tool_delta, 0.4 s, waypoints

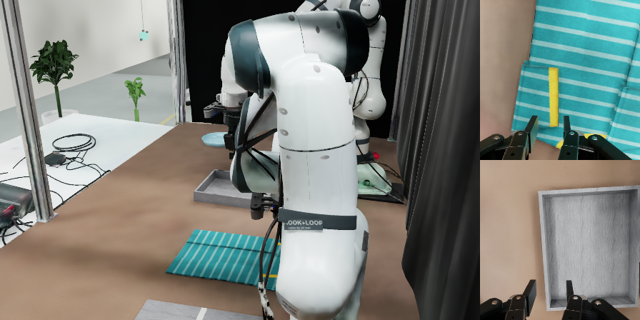R -18 567 1513, 0 100 0, 34 0 94, 38. L 122 682 1049, 0 100 0, 9 0 100, 33. Camera 758, 0 36 93, 100 0 0

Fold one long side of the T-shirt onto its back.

R500500500500500500501 L520502545500500501499
